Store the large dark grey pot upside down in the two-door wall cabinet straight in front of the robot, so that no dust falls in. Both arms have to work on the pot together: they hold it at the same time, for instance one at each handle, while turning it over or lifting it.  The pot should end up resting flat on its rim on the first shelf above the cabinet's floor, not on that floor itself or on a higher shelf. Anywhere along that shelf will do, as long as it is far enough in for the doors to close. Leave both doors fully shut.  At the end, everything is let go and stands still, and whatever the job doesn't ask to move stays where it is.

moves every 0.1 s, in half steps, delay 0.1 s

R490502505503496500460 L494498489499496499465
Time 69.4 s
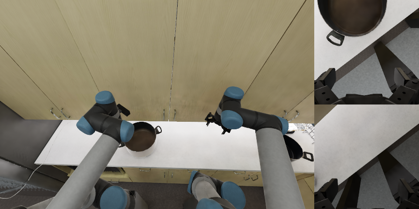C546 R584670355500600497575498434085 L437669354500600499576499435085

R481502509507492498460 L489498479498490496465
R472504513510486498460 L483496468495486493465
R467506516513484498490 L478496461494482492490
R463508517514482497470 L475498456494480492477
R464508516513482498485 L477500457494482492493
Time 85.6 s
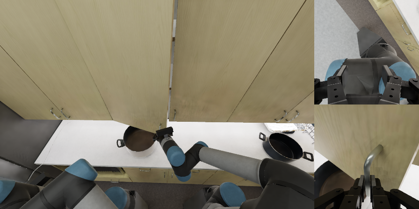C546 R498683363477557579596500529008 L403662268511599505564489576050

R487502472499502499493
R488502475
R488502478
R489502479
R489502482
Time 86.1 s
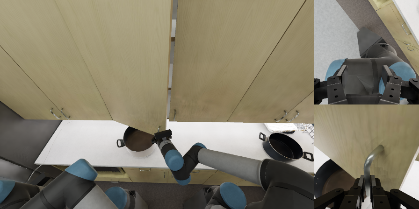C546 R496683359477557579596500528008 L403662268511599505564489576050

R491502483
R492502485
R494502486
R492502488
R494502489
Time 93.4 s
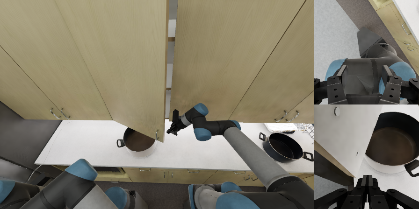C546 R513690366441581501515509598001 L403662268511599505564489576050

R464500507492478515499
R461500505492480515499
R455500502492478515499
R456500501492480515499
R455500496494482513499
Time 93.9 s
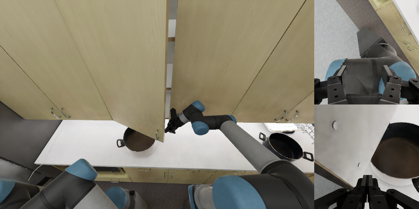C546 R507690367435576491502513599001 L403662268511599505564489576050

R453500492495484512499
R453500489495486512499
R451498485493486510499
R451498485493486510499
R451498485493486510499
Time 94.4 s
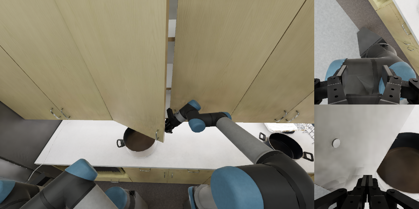C546 R501690366432571484493516599001 L403662268511599505564489576050

R450498484493486510499
R458500486495488509499
R460498485496490507499
R460498482495490506499
R458498481495492506499
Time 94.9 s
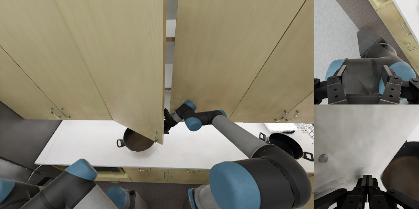C546 R494689364430567478486518597001 L403662268511599505564489576050

R455498481495492506499
R454498479495492506499
R454498479495492506499
R452498478495490506499
R454498479495492506499
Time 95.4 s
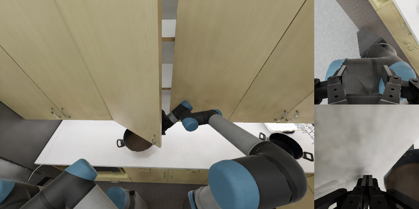C546 R487689361429565473481519596001 L403662268511599505564489576050

R454498479495492506499
R455498481496492504499
R454496482496492504499
R454496482496494504499
R451496482496494504499
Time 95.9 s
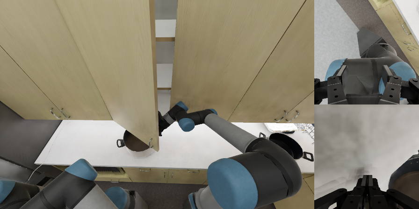C546 R481689358428562469476520595001 L403662268511599505564489576050

R451496482496494504499
R451496482496494504499
R454498482496494504499
R453498484496494504499
R454498485496494504499
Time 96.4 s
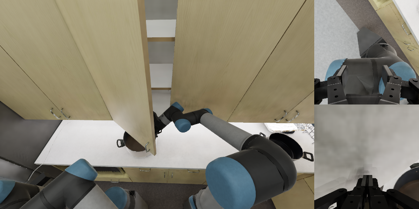C546 R474688355428560466473521594001 L403662268511599505564489576050

R453496484496494504499
R451496485496496504499
R451496485496496504499
R451496485496496504499
R451496485497496503499
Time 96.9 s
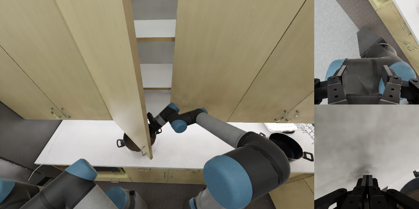C546 R467687353427557463470522593001 L403662268511599505564489576050

R454496485497496503499
R453496487
R453496487496496502499
R451496485
R451496485
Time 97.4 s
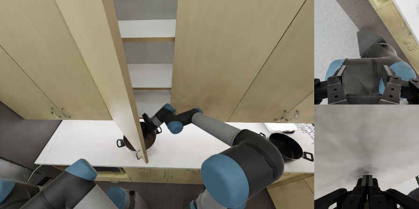C546 R460687351427556461468523592001 L403662268511599505564489576050

R450496487496496502499
R450496487
R450496487
R453496487497498503499
R453496487
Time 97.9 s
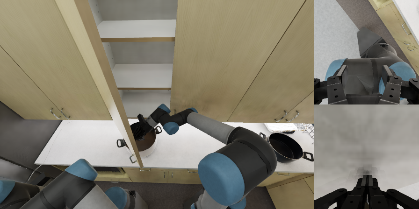C546 R453686349427555459466524591001 L403662268511599505564489576050

R451496488
R451496488
R450498490497498500499
R450498490
R450498490
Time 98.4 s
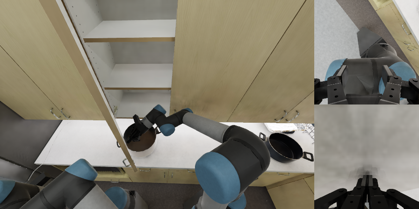C546 R446685347427554458465524591001 L403662268511599505564489576050

R450496490
R451496488497500500499
R451496488
R450496490
R451498491
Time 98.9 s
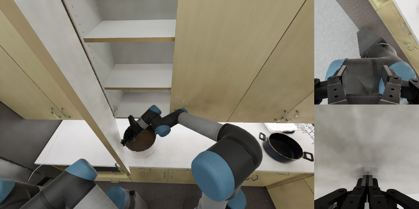C546 R439685346427553457465525590001 L403662268511599505564489576050

R450498492
R450498492497500500499
R449496491
R449496491
R450496492
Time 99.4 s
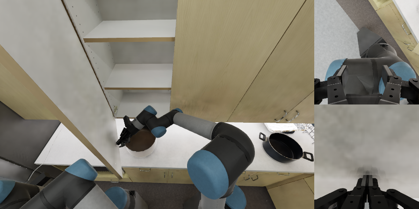C546 R431684344427553457465525590001 L403662268511599505564489576050

R450498492499502501499
R452498494
R450498495
R449498494499504501499
R449498494
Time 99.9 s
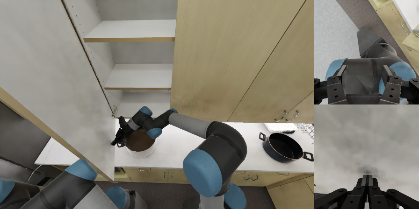C546 R424683343426552457466525590001 L403662268511599505564489576050

R449498494
R449498494
R450500495499504499499
R452500497
R450500498
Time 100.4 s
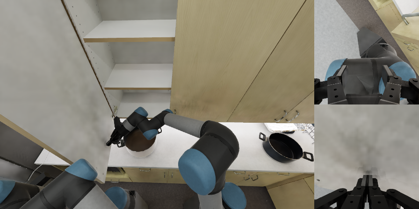C546 R417683343425552458467526591001 L403662268511599505564489576050

R450500498499504499499
R449500497
R449500497499504501499
R449500497
R449500497499504501499
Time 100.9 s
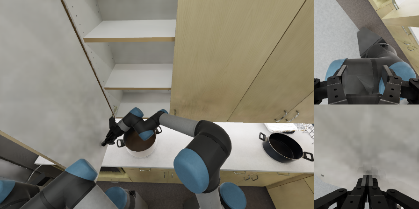C546 R410682342424551459468526591001 L403662268511599505564489576050

R450500498
R463502499
R465502500500504500499
R467502500
R466502502500504500499
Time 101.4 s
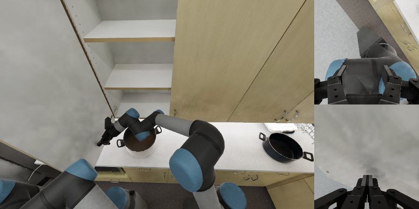C546 R403682342423551460470526592001 L403662268511599505564489576050

R466502502
R467502500500504500499
R470504500
R473504500
R476504500500504500499
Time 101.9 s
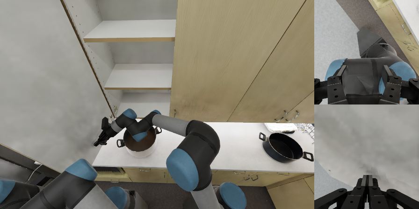C546 R399681342422550462471526592001 L403662268511599505564489576050

R477504501
R479502500
R480502501
R483504501
R484504499
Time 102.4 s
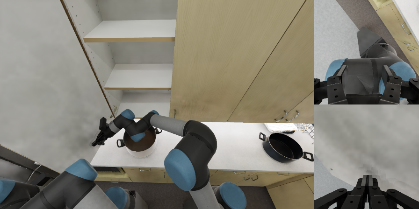C546 R396681342422550463472525593001 L403662268511599505564489576050

R486504501497502500499
R487504499
R489504501
R489504501
R490504499
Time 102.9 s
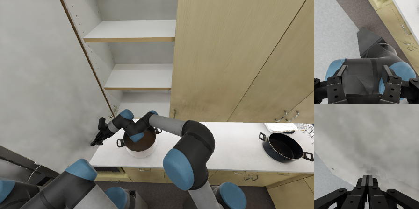C546 R394681342421550463473526593001 L403662268511599505564489576050

R490504499
R490502499
R490502499
R489502501500502500499
R489504501
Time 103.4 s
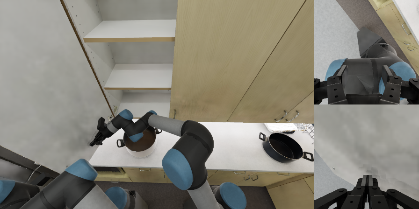C546 R393681342421549463473526593001 L403662268511599505564489576050

R489504501
R490504499
R493504499
R493504499
R496504499
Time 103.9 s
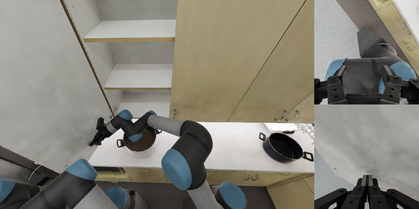C546 R391681342421549464474526593001 L403662268511599505564489576050

R496504499
R497504500
R499504499
hold
hold
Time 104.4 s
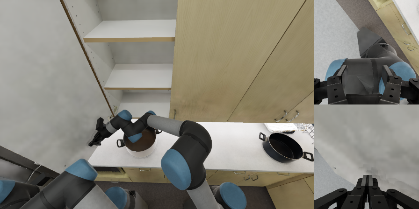C546 R391681342421549464474526593001 L403662268511599505564489576050

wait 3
R510508504503500497499
R519516506505500494499
R527524509508500494499
R535526513510500492499
R539526514511500491499
R540526515511500491499
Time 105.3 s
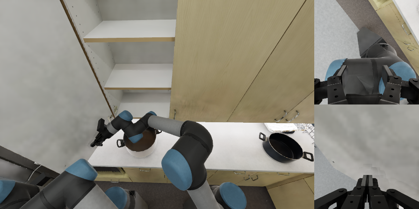C546 R393685342422552465474524594001 L403662268511599505564489576050

R540528515512500490499
R539526514509500490499
R540526515509500490499
R540526515509500490499
R540526515509500490499
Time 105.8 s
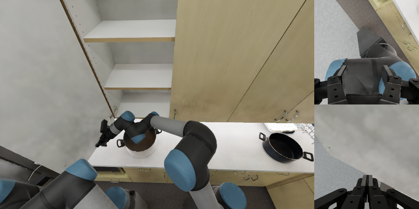C546 R398689344425558468475520595001 L403662268511599505564489576050

R542526517511500491499
R543526515512500490499
R543526515512500490499
R543526515511498488499
R540526515509498490499
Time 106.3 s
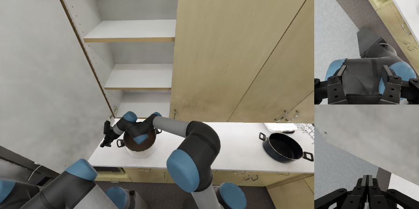C546 R404694346429564471476516596001 L403662268511599505564489576050

R540526515509498490540
R542526514509498490540
R542526514509498490540
R543526515511498488540
R543526515511498488533
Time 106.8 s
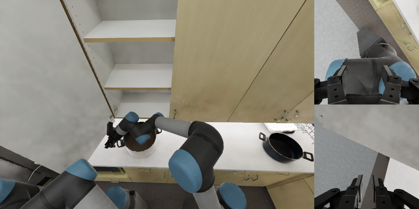C546 R410699347433569473475513596023 L403662268511599505564489576050

R543526515511498488518
R544526514511498488507
R542524514509498490507
R542524514509498490500
R542524514509498490500
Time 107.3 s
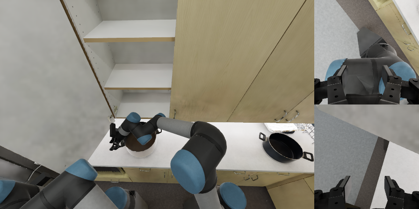C546 R415703349437574476475509596048 L403662268511599505564489576050

R543524512509498490500
R544526514509496490500
R544526514509496490500
R544526514508496488500
R544526514509496487500
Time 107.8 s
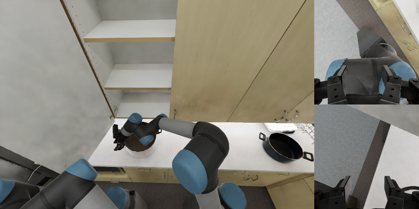C546 R421708351442579479473506596048 L403662268511599505564489576050

R542524514508496488500
R542524514508496488500
R543524512508496488500
R543524512508496488500
R544524514509496487500
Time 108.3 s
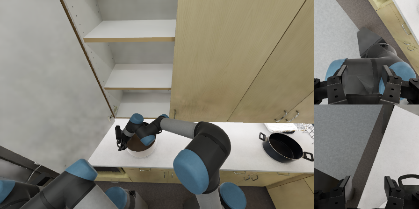C546 R427712352448583481471504596048 L403662268511599505564489576050

R544526514511496488500
R544526514511496488500
R544526514509496487500
R543524512508496488500
R543522512508496488500
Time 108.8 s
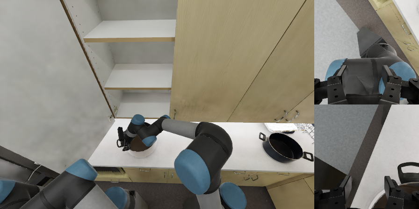C546 R433717354454587484469501595048 L403662268511599505564489576050

R543522512508496488500
R544524514508494488500
R546524512508494488500
R546524512508494488500
R546524512508494488500
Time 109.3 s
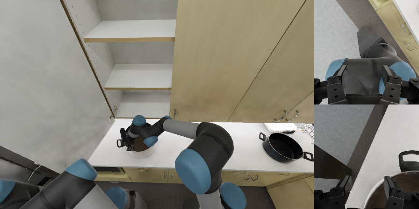C546 R439721355459590487466499594048 L403662268511599505564489576050

R546524512508494488500
R543524512508494488500
R543524512506494487500
R543524512506494487500
R546524512506494487500
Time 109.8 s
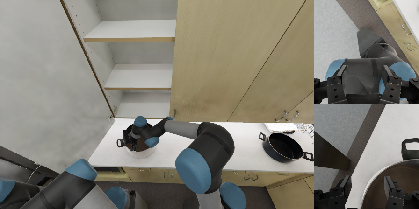C546 R445725356466593489463497593048 L403662268511599505564489576050

R546524512506494487500
R546526512506494487500
R546524512506494487500
R546526512506494487500
R544524511506494487500
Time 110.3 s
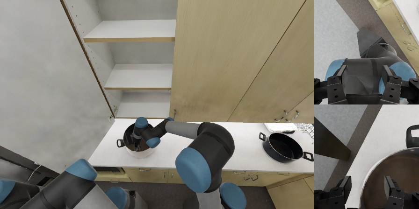C546 R451729358472596491460497591048 L403662268511599505564489576050

R544524511506494487500
R544526511506494487500
R546526512505494486500
R546528512505494486500
R546528512505492486500
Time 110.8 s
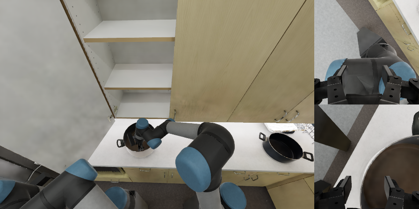C546 R457733359479598494456496590048 L403662268511599505564489576050

R547528511505492486500
R547528511505492486500
R546528509504492487500
R543528509504494487500
R540526510502494489500
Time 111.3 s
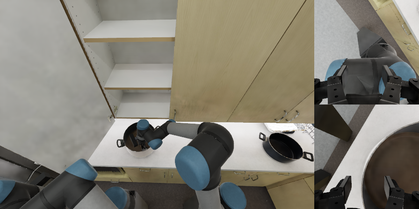C546 R463736361486599496452497588048 L403662268511599505564489576050

R539524508502494489500
R534520507504494490500
R531518507502496491500
R529516507502496491500
R526516507501496493500
